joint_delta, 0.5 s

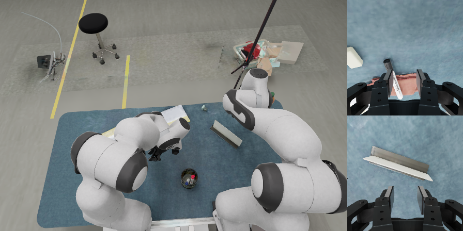R joints 3 -17 -13 -143 -5 126 -23, 428 -327 255, 0 0 -100, -48 -88 0, 32. L joints -15 4 -18 -149 31 122 -10, 310 148 92, -13 57 -81, -99 -2 14, 32. Camera -108 28 1192, 52 -2 -85, -7 -100 -2

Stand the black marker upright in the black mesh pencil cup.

R500500500500500500500501 L490641534582629421303499
